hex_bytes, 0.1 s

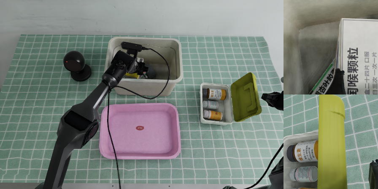R 476 704 359, -21 74 64, 94 34 -9, 0. L -36 759 531, 11 87 48, 97 0 -24, 52. Camera 862, 0 89 46, 100 0 0

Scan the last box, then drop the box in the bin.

800800800800800800FFF7F08128127F77ED81B84F
